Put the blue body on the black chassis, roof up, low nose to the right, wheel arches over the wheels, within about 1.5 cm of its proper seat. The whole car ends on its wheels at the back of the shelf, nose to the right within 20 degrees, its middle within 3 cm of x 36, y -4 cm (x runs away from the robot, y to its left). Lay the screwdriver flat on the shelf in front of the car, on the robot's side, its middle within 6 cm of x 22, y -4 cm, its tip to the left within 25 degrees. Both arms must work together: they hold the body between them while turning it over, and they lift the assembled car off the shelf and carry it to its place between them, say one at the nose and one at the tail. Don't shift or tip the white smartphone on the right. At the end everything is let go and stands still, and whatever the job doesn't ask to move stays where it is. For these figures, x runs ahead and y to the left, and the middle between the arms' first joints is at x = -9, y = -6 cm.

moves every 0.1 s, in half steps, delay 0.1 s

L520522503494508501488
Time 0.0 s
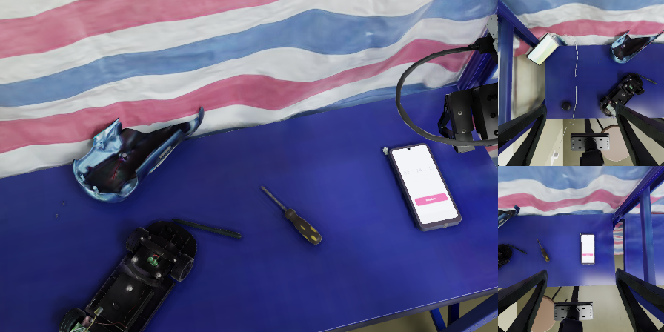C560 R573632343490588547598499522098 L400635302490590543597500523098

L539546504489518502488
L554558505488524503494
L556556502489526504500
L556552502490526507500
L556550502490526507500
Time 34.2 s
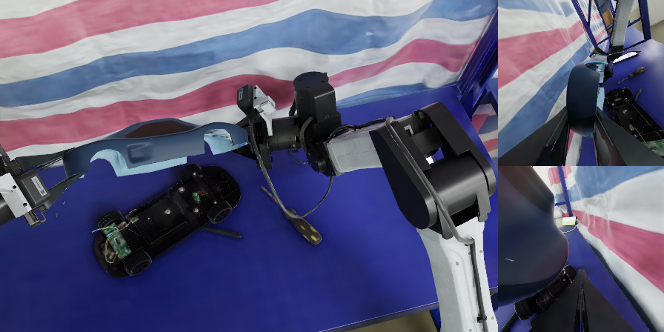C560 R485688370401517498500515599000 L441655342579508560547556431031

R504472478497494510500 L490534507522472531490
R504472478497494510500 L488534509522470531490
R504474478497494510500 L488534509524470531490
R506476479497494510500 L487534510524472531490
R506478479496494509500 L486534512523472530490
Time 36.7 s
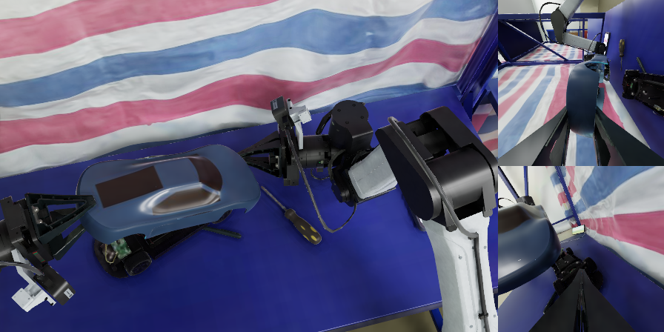C560 R497687362400503494496536593000 L450653323589504545497600499031

R518506499484496498500 L471516548496464505490
R520504500486496499500 L474512541496468505490
R520502500487496500500 L479508534499474504490
R517500500490496500500 L481506528499478504490
R510500500493496500500 L486504522499482502490
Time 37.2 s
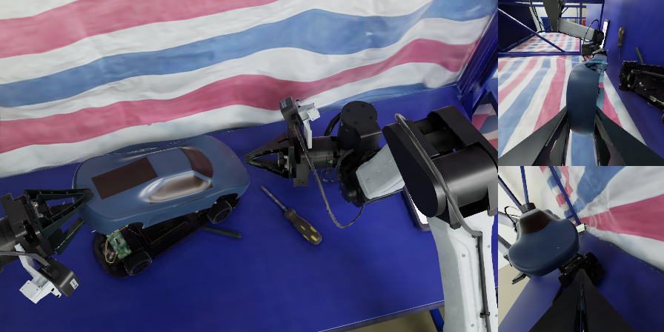C560 R500688362400503493496545589000 L448655326585506553495600497031

R506500499 L490504517499486502490
L492502511499490502490
L496502505
hold
hold
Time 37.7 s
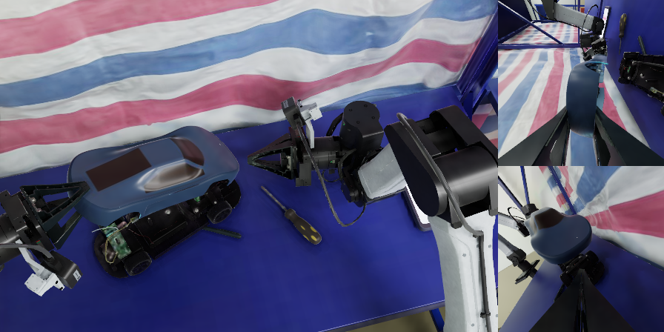C560 R501688362400503493495546588000 L446656329580507559494600496031

hold
R500498503 L502500497
R498498503 L502500497
R498498503
R498496503
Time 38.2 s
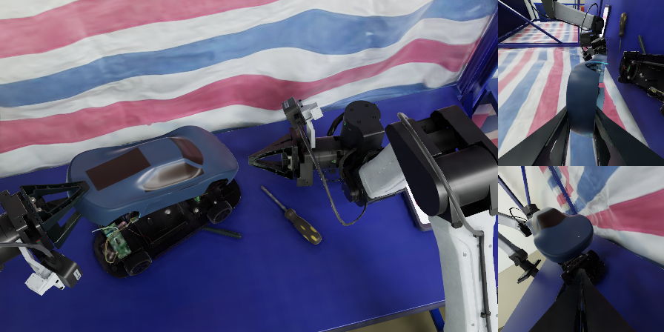C560 R502688362400503492494547588000 L446656329580507559494600496031

R499496504
R499498504
R498498503
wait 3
L504524495501502496490
L505550494502502494490
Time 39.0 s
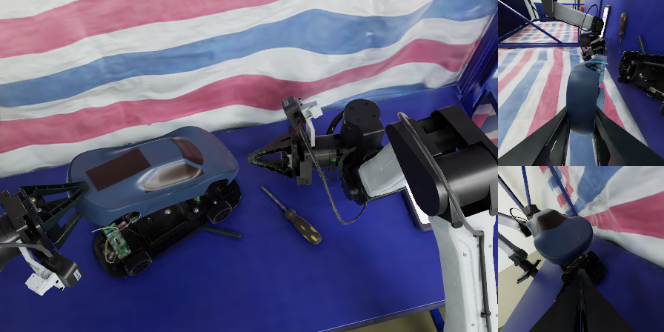C560 R501688362400503492494547588000 L446656329580507559494600498031

L505576494494500488490
L504584495485500486490
L503570500482500487490
L502554501486500489490
L502546501489500492490
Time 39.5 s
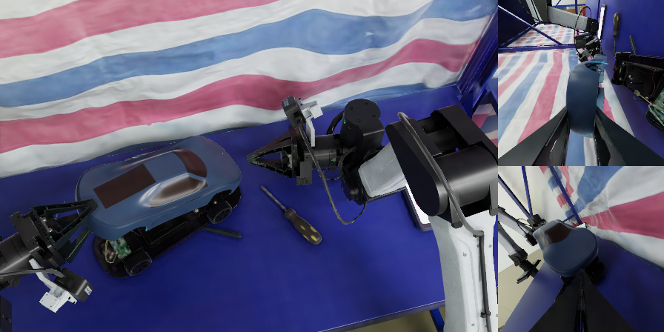C560 R501688362400503492494547588000 L447667328580502559497600502031

L502540501489500494490
L502530501491500496490
L502524501492500497490
L502526501495500496490
L502528504495500496490
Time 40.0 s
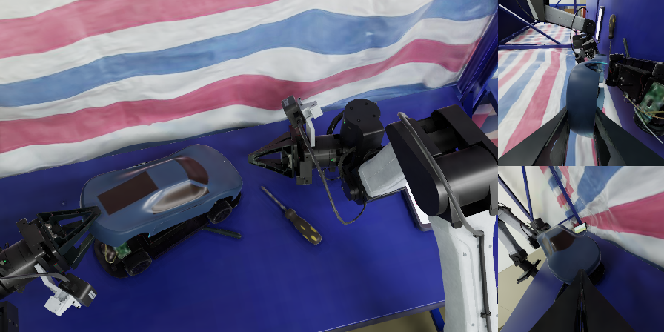C560 R501688362400503492494547588000 L447671327580502559498600500031

L500532503492500497490
L502528501492500497490
L502520501494500498490
L502516501
L502514501
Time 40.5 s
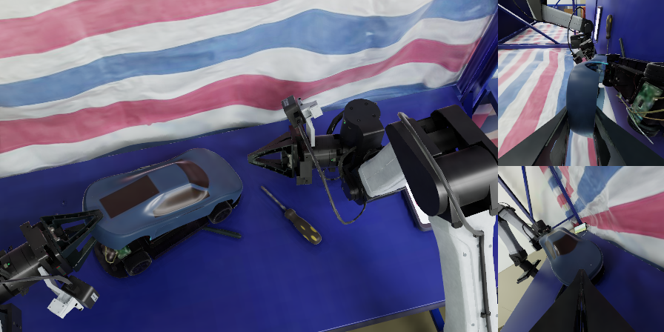C560 R501688362400503492494547588000 L447674328580502559499600499031

L502514501
L502514501
L502514501
L502510501
L502504501
hold
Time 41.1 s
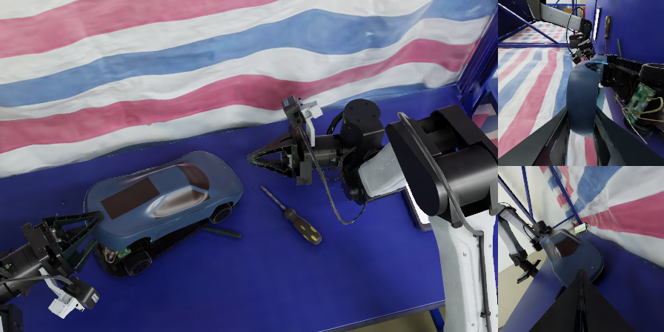C560 R501688362400503492494547588000 L447676328580502559499600497031

hold
L493516500493492502536
L484532498489484504536
L478548496484474511528
L472546501486466515500
L475524506496472515500
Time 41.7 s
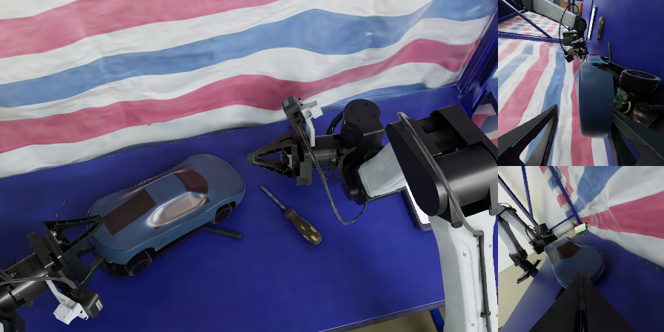C560 R501688362400503492494547588000 L446683326577510563500599485066

L474514511500474517500
L477518508498474516500
L484510505499480514500
L484512505499482512500
L485510506499484512500
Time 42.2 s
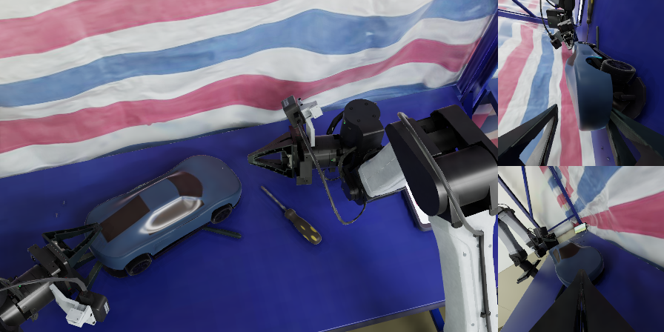C560 R501688362400503492494547588000 L443689326566520572496597478066

L488512503497484510500
L490506503500488510500
L489504504500490510500
L491506506500490510500
L492508504500490510500
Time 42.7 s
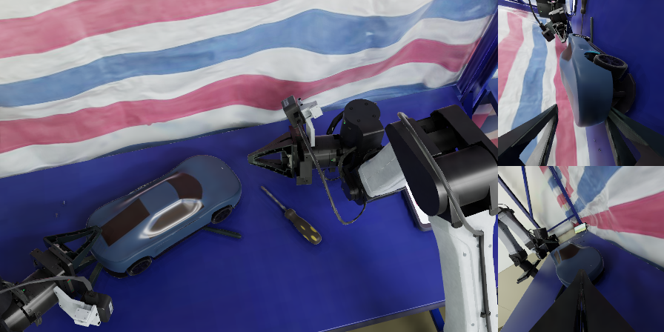C560 R501688362400503492494547588000 L442693326560525576494596474066

L492514504498488509500
L492512501500490507500
L492508501498492506500
L493506502499496504500
L496504502
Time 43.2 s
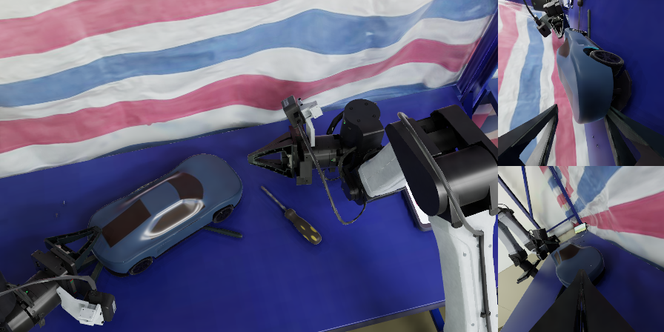C560 R501688362400503492494547588000 L442694326557527578493596473066

L496502502
L496502502
L496502502
hold
hold
